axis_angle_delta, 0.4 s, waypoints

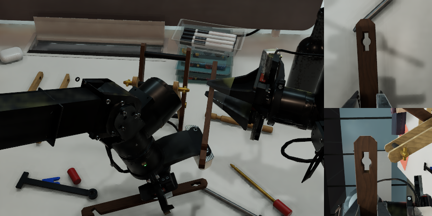R 438 -94 225, 26 97 0, -1 0 -100, 18. L 361 -24 57, 14 -32 -94, -92 -38 -1, 17. Camera -28 -56 625, 72 7 -69, 10 -100 0

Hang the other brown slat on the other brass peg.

right position: -0.3 -2.8 -1.2; rotation: -0.01 0.37 -0.93 0.1; gripper: 0.0
left position: -0.4 1.2 0.4; rotation: -0.75 0.45 0.47 12.5; gripper: 0.0
